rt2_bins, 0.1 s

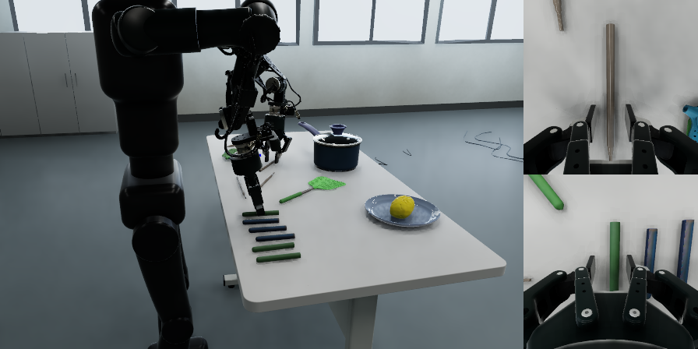R 270 -175 20, 25 -1 -97, -5 -100 -1, 43. L 396 240 17, -10 -12 -99, -79 61 0, 36. Camera 69 -1220 509, 18 92 -35, 98 -19 0

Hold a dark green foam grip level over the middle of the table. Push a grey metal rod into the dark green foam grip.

0 128 128 128 128 128 128 133 128 128 127 128 128 128 150
